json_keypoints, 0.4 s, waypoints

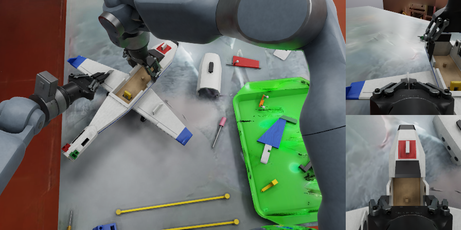R 602 -71 88, 3 -6 -100, -86 -50 0, 72. L 651 34 78, 44 -75 -50, -86 -51 0, 4. Camera 113 41 900, 38 -16 -91, -38 -92 0
{"right": {"points": [598.1, -63.1, 207.7, 641.5, -47.3, 87.7, 562.0, -93.7, 88.2]}, "left": {"points": [597.9, 123.8, 137.7, 640.4, 27.9, 78.2, 661.1, 40.0, 78.2]}}

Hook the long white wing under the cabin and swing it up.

{"right": {"points": [597.4, -64.3, 193.7, 623.9, -57.7, 74.1, 579.6, -83.3, 73.8]}, "left": {"points": [597.8, 123.6, 123.8, 642.2, 28.9, 64.2, 659.4, 39.0, 64.2]}}
